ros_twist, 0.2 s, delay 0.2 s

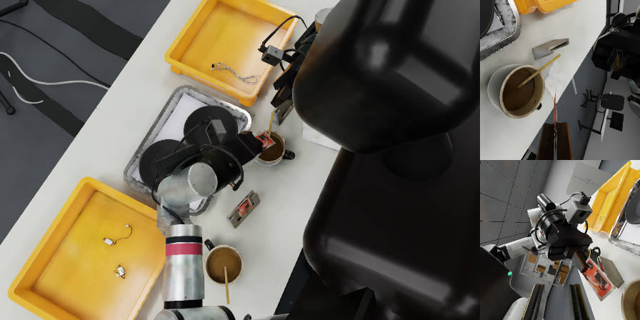R 239 -196 214, 16 98 8, 34 2 -94, 24. L 243 -83 162, -28 -78 -56, -26 -49 83, 2. Camera 143 203 959, 14 -28 -95, -89 -45 0

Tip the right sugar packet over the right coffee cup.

right_twist: {linear: {x: 0.000, y: 0.000, z: 0.000}, angular: {x: 0.00, y: 0.00, z: 0.00}}
right_gripper: {position: 0.024}
left_twist: {linear: {x: -0.018, y: -0.055, z: -0.020}, angular: {x: 1.00, y: -0.51, z: -0.31}}
left_gripper: {position: 0.000}
